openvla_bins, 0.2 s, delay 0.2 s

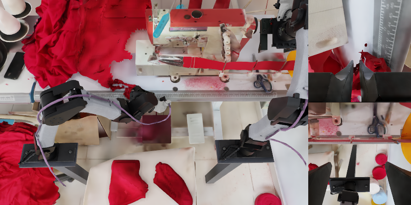R 417 -191 885, 2 -4 100, 100 -2 -2, 87. L -70 -63 1116, 21 -55 81, -7 82 58, 9. Camera 1018, -1 -43 -90

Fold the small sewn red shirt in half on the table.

128 128 128 128 128 128 255 127 128 128 128 129 128 0
